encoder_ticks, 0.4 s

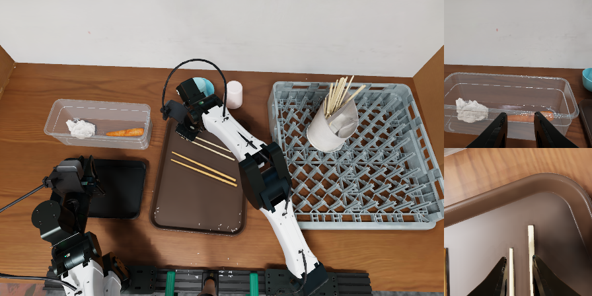R joints 36 144 126 -48 -12 -28, 458 110 55, 20 40 -89, 91 -41 2, 17. L joints 30 33 10 17 28 2, 271 323 217, 99 6 -9, 6 -100 0, 19. Camera 8 -4 869, 43 -2 -90, 2 -100 3
2456,3684,3481,1503,1908,1725,17,2384,2421,2157,2242,2362,2067,19

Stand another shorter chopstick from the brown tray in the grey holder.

2462,3704,3493,1490,1917,1722,17,2384,2421,2157,2242,2362,2067,20
